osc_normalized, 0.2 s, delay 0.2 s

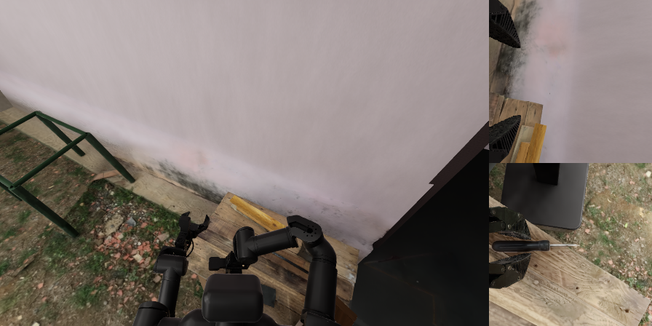R 287 49 53, -4 26 -97, 99 14 0, 23. L 594 237 154, 95 -11 -28, -12 -99 -1, 95. Camera -63 -33 1232, 70 2 -71, 5 -100 2

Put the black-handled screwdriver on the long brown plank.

[0.127, -0.039, 0.045, 0.008, -0.005, -0.053, 1.00, 0.000, 0.000, 0.000, 0.000, 0.000, 0.000, -1.00]
